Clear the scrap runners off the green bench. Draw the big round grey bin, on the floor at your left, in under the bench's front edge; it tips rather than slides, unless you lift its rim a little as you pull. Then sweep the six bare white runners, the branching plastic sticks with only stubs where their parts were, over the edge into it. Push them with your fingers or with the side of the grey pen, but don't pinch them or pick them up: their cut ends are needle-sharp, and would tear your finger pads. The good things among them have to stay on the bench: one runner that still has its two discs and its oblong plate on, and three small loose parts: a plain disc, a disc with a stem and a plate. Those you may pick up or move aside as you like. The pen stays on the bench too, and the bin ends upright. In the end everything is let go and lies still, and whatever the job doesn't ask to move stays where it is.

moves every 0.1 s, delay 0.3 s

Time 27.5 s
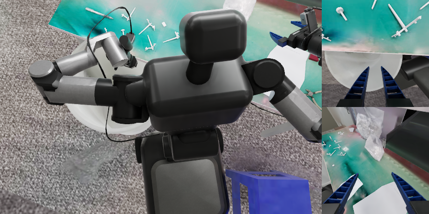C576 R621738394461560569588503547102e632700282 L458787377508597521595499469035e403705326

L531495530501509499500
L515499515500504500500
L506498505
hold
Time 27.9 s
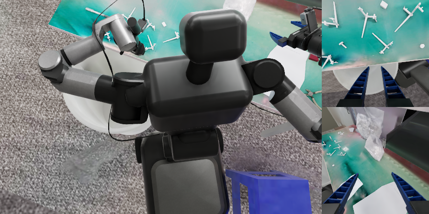C576 R621738394461560569588503547102e632700282 L470779390511597521588500453035e408710338

hold
hold
hold
hold
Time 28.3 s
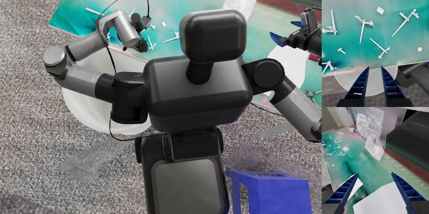C576 R621738394461560569588503547102e632700282 L472779392512597521588500452035e410712342

L512500512501503500487
L524500523501505500487
L538499536500507499493
L545498544500508500500
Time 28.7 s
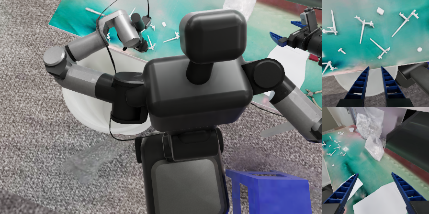C576 R621738394461560569588503547102e632700282 L473779393512597521587500451032e412713344

L540503539501507500500
L531509530501506500500
L514520514
L503526503
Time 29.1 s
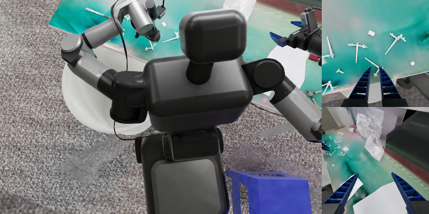C576 R621738394461560569588503547102e632700282 L488779407514597520582500442023e424718358

L494528494
L492525491
L489515488
L488506486
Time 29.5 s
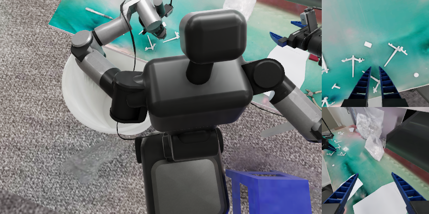C576 R621738394461560569588503547102e632700282 L494786412515597521580501439023e430722362

L484501483
L480501479
L476501476
L475500474
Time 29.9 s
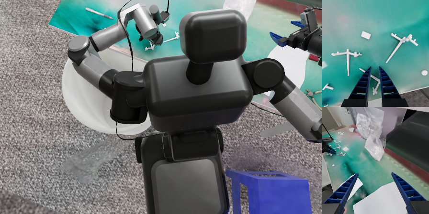C576 R621738394461560569588503547102e632700282 L489792407515597520579500439023e426723357

L471500470
L469501466
L466502464
L465501463
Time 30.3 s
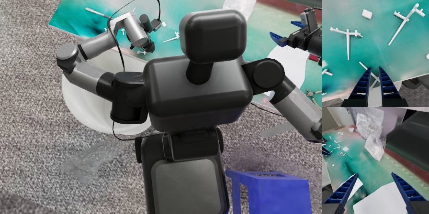C576 R621738394461560569588503547102e632700282 L479792397515597520579501439023e416720347

L468494466e481470459
L472487470e485464464
L492471488500503500500
L508458503500505501500
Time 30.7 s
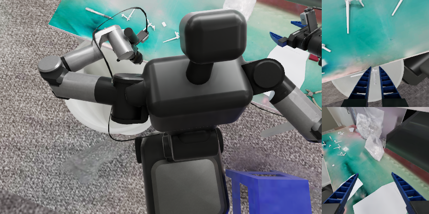C576 R621738394461560569588503547102e632700282 L466791383515597520579500439023e406711332

L534469525502506500500
L551488536502505500500
L561497539501506499500
L560497538500506499500
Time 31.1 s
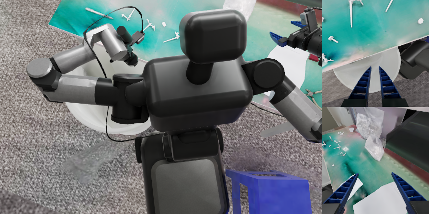C576 R621738394461560569588503547102e632700282 L465780379515597518577500436023e405703329

L558498537500505499500
L557498536501505500500
L545499529501504500500
L535499522500503500500
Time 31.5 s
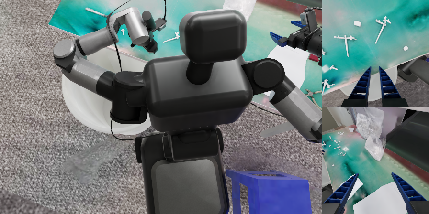C576 R621738394461560569588503547102e632700282 L488778394517597518572500431023e419717353

L516500512
L505499504
hold
hold
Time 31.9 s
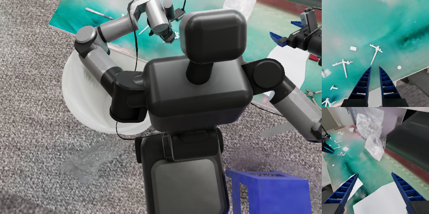C576 R621738394461560569588503547102e632700282 L505778405518597517569500427023e435720366

hold
L514501510
L528501519
L545500528500502500500
L552500534
L542508526
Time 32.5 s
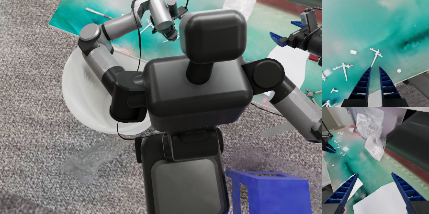C576 R621738394461560569588503547102e632700282 L509778408518597517569500427023e440720369

L526518517
L508526506
L498528499
L490525493
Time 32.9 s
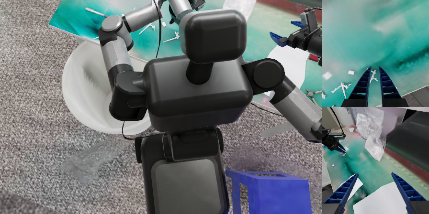C576 R621738394461560569588503547102e632700282 L527781419518597517567500426023e458719376

L487518491
L486508490
L484503489
L477501486
